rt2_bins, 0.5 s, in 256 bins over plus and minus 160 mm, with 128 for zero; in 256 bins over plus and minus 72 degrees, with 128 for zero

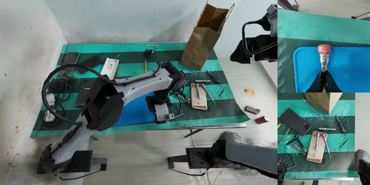R 283 -353 309, 48 0 -88, 2 -100 2, 94. L 200 -77 26, -25 9 -96, -14 98 13, 6. Camera -5 14 609, 48 -3 -88, -3 -100 1

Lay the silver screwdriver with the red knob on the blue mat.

0 128 128 128 128 128 128 0 128 128 128 128 128 128 200
